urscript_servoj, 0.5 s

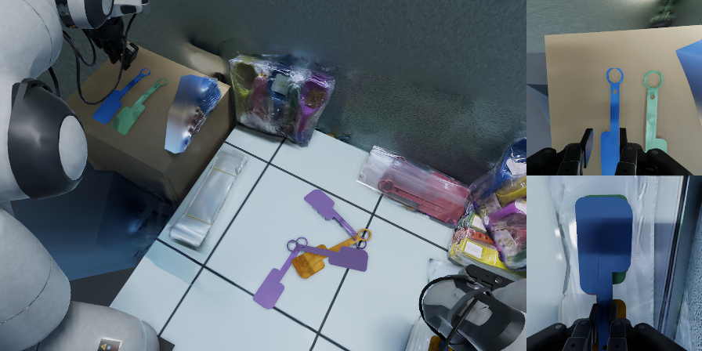R joints -8 0 -11 -160 3 156 -22, 352 -373 40, -3 3 -100, 3 -100 -3, 15. L joints 17 14 13 -104 3 124 32, 559 588 250, 5 13 -99, -8 -99 -14, 32. Camera 84 -38 954, 43 20 -88, 43 -90 0
servoj([-0.1329, -0.0063, -0.1867, -2.7864, 0.0462, 2.7263, -0.3899]) # right
rq_move(213) # right
servoj([0.2980, 0.2369, 0.2190, -1.8236, 0.0599, 2.1588, 0.5545]) # left
rq_move(164) # left

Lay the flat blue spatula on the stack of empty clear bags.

servoj([-0.1207, -0.0063, -0.1924, -2.7877, 0.0484, 2.7277, -0.3899]) # right
rq_move(255) # right
